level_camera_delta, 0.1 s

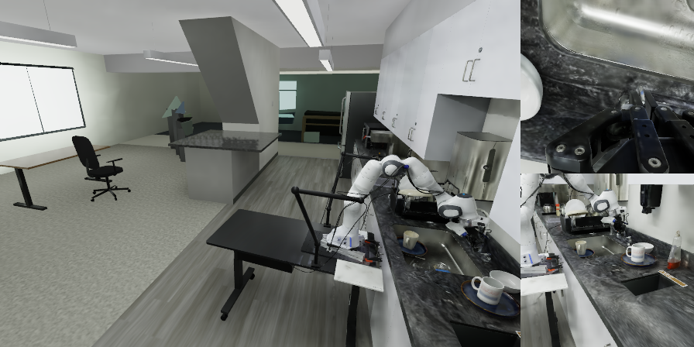R 1253 900 1295, 33 94 -11, 9 8 99, 8. Camera 1137, 0 32 95, 100 0 0

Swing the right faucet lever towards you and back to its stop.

R500500480493478499492
